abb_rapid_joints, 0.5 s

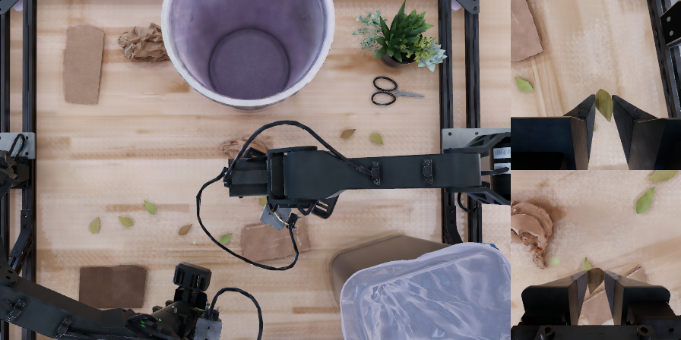R joints 1 112 85 -60 -7 -64, -30 -84 73, -13 5 -99, -41 -91 1, 18. L joints -37 120 93 -46 -8 -24, -258 74 69, -6 -31 -95, -98 20 0, 16. Camera -12 -25 856, 2 -1 -100, -1 -100 1
T_ROB_R: MoveAbsJ [1.3,112.4,85.0,-59.8,-7.2,-63.9], vmax, fine, tool0;
T_ROB_R: g_MoveTo 18.3;
T_ROB_L: MoveAbsJ [-36.6,119.8,92.6,-46.0,-7.6,-23.8], vmax, fine, tool0;
T_ROB_L: g_MoveTo 16.5;

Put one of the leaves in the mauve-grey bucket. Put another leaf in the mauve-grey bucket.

T_ROB_R: MoveAbsJ [1.1,107.5,83.7,-59.1,-7.4,-56.2], vmax, fine, tool0;
T_ROB_R: g_MoveTo 0.0;
T_ROB_L: MoveAbsJ [-33.9,113.7,88.7,-46.2,-9.9,-24.2], vmax, fine, tool0;
T_ROB_L: g_MoveTo 0.0;
